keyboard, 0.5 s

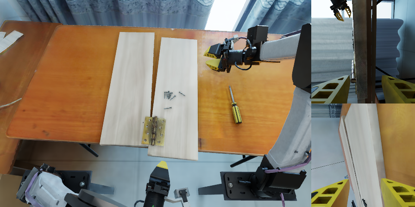R 212 562 504, -83 43 36, 39 90 -18, 41. L 21 615 87, 25 14 96, -3 99 -14, 41. Camera 620, 0 89 46, 100 0 0

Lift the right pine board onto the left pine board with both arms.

R> s1 x1 L> d2 f1 w19
